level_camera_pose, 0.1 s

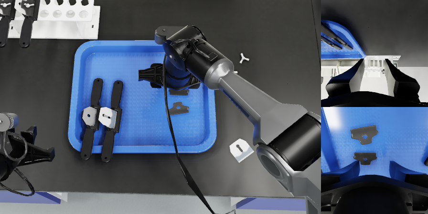R 29 805 361, -6 99 11, -100 -6 0, 56. L -278 729 223, 9 69 72, -99 2 10, 38. Camera 846, 0 94 35, 100 0 0
R507701340494599511400494500056 L431682306509569572401502510038

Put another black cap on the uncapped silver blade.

R512702343500599513400500505057 L431682306509569572401502510039
